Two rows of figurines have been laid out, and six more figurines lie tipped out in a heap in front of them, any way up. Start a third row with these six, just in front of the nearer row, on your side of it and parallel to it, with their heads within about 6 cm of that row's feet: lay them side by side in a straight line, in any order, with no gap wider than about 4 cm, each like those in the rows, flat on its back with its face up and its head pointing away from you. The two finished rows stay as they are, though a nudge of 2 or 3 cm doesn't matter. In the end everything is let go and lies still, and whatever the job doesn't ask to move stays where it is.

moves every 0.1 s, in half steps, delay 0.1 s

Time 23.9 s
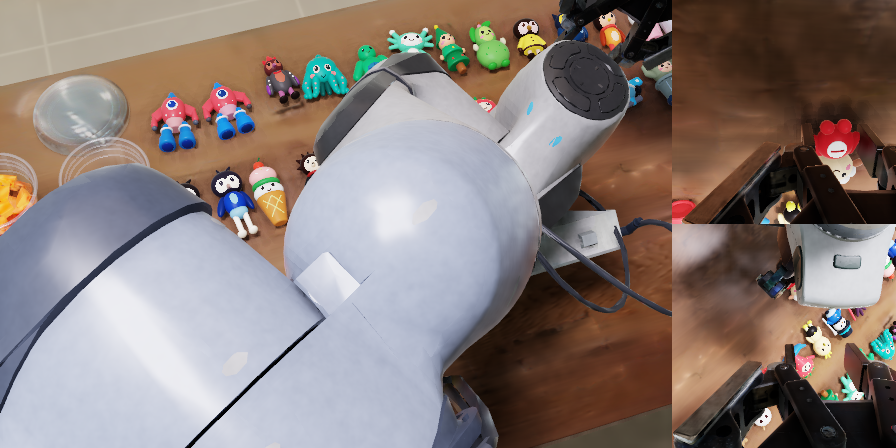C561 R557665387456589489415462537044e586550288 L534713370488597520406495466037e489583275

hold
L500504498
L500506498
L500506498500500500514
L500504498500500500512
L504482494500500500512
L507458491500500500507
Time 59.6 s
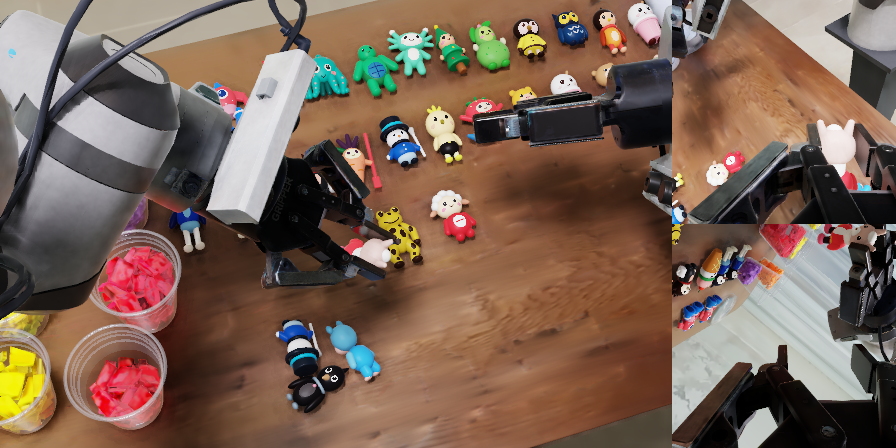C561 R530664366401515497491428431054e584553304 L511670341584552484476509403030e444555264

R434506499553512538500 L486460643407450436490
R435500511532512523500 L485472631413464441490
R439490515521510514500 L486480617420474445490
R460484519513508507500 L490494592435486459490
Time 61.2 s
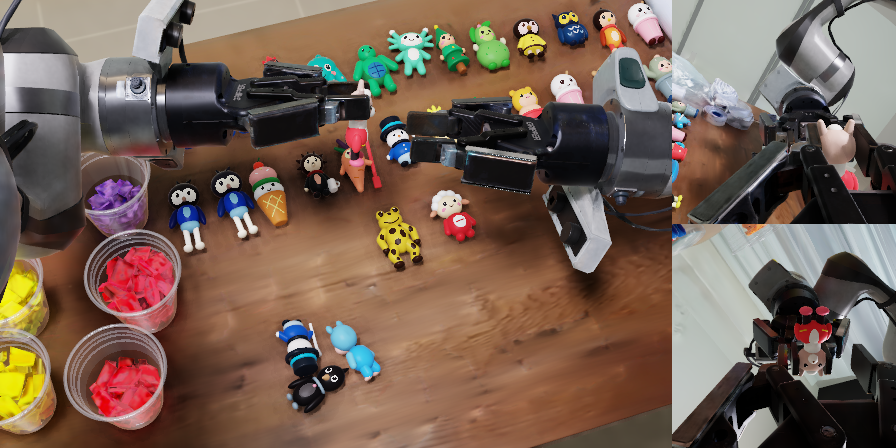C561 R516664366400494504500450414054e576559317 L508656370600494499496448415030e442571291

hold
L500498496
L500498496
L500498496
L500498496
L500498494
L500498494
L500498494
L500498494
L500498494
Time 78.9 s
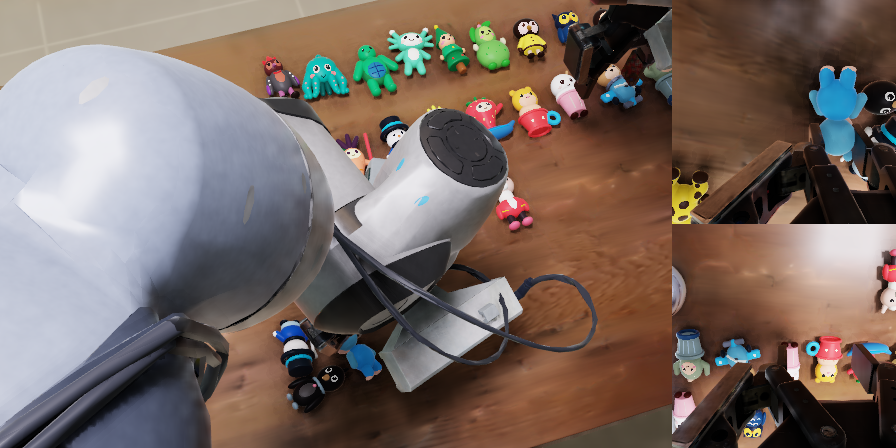C561 R570688397487599499407487464054e581553302 L502710337477597500424482438026e463562271

R435460438501490566500 L500394520491504459490
R433454434500490570500 L498404526489508439490
R431452432502492572500 L493420534490516425490
R431454432502492572500 L491434537496518425490
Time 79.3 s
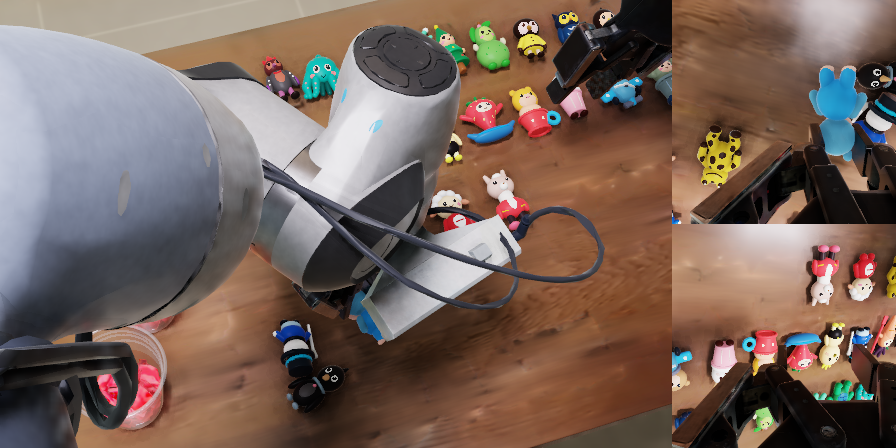C561 R560684392456590498418458461054e582552300 L504697341497600496420495440026e456558266

R454468448502496548500 L494456528501516444490
R454470448502496548500 L506454531505520442490
R444466447502496554500 L517452534505522438490
R456474454500498544500 L520458528504520448490
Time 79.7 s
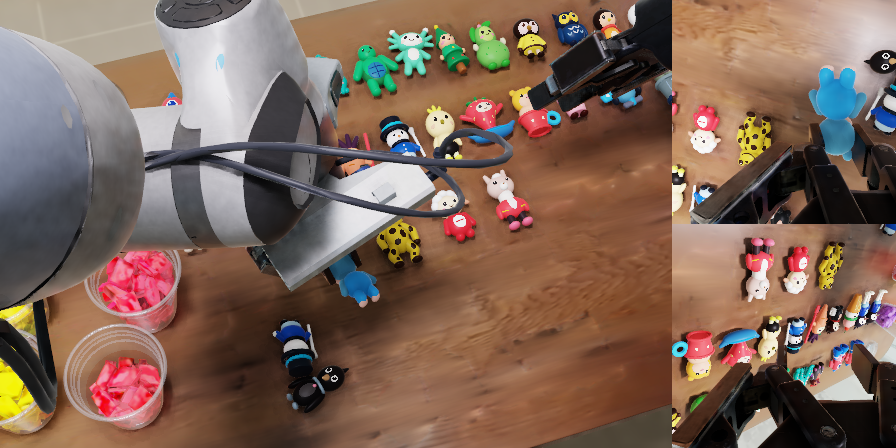C561 R551679385430572497436436457054e584552299 L502690346529595493418521447026e449555264

R458476452500498548500 L515450535509524441490
R452478450500498554500 L520438544512530431490
R438476443501496566500 L524428552521536417490
R437480441500496570500 L521426562529538412490
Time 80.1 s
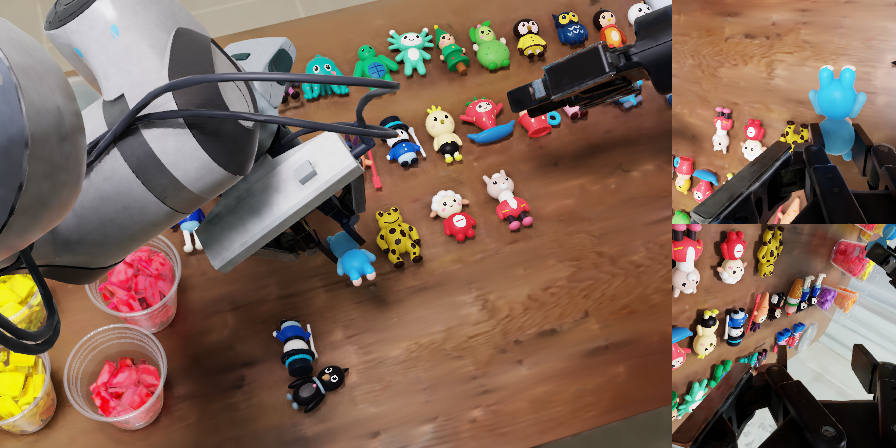C561 R543672379413549497458422454054e585552301 L503683349555583491422547458026e446555265

R437484441500498572500 L518430572540538409490
R436486443500498572500 L520436576548536408490
R436486443500498570500 L519440582556532406490
R434486442498498570500 L519442584564528405490
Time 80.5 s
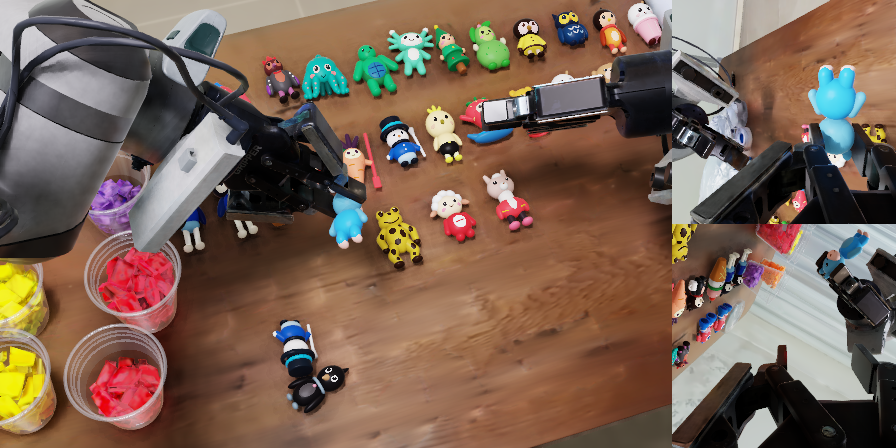C561 R532666372401513496491414450054e585556312 L505672354584553489446583484026e440558272

R430490454498498554500 L517442586572520406490
R425492464495498538500 L515442586580512406490
R432494476494498520500 L513448581577504414490
R439490483495496508500 L510452575573498422490
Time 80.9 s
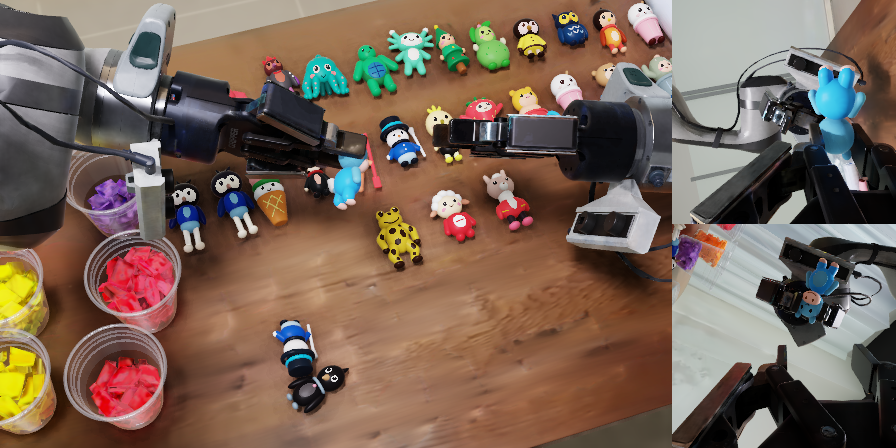C561 R522664366401485497515416448054e583564326 L506663361598515489488597521026e435567286

R461490487494496502500 L509462565557494438490
R477492486494496500500 L505468557546492452490
R489496485494496498500 L502476544529492468490
R495496486494496498500 L501480536518492479490
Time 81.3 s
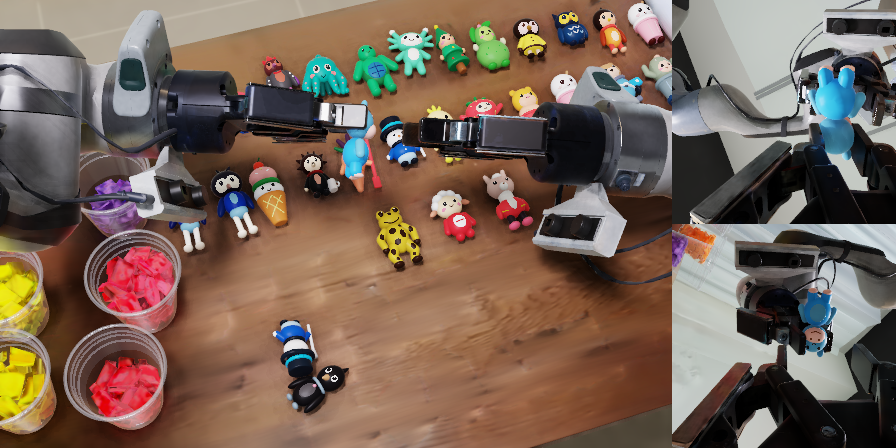C561 R517663366402481497518416448054e581565327 L508659367599490488514588546026e431576296

R495496486494496498500 L500484530511492485490
R495496484494496498500 L498486526509492489490
R495496484494496498500 L498488524507492489490
R495496486494496498500 L496490522505492490490
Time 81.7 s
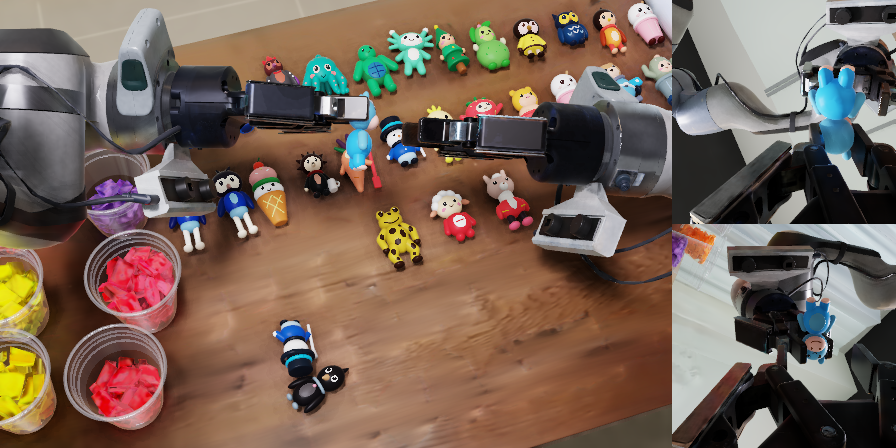C561 R516663366402481497518416448054e581565327 L508658368598487489517585549026e430578297

R497498486494498498500 L497494518505494492490
R501498490 L499498514502498494490
R502500494 L499500508
R504502498 L502502504
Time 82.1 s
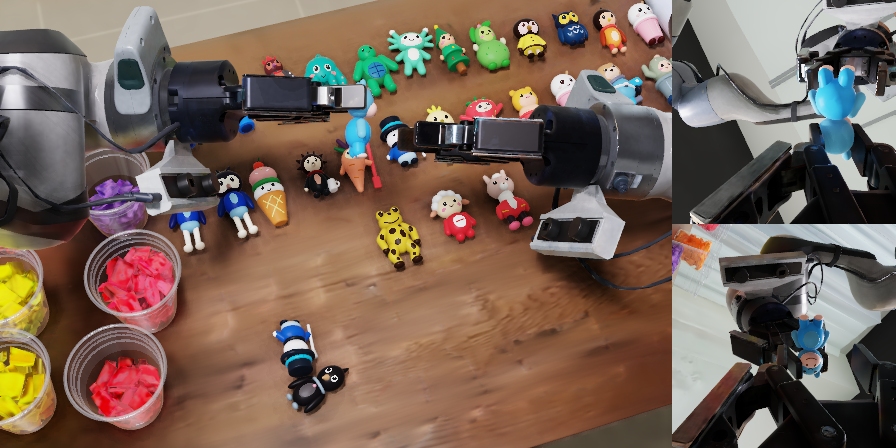C561 R515663364402482496518415451054e581564326 L507656371598483491519584552026e429579298

hold
hold
hold
hold
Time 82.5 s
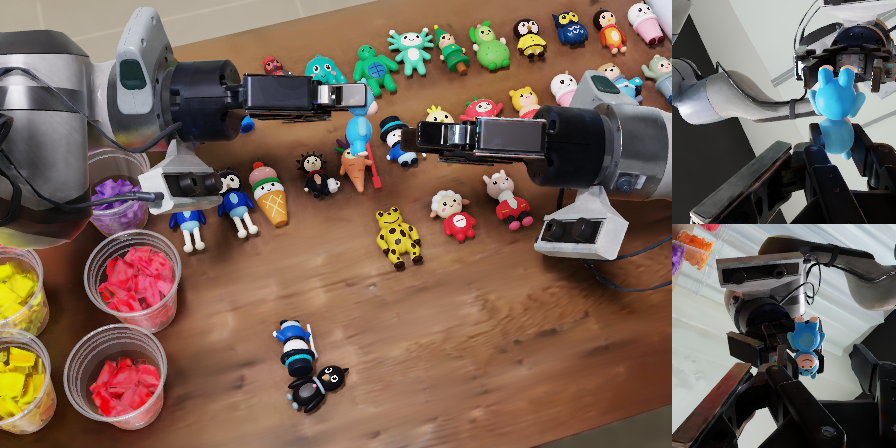C561 R516663364402482496517415451054e581564325 L508657371598482491520583552026e429580299

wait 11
R484502501
R468502501502496500500
R456500502
R449498506
R459498511
R465496513
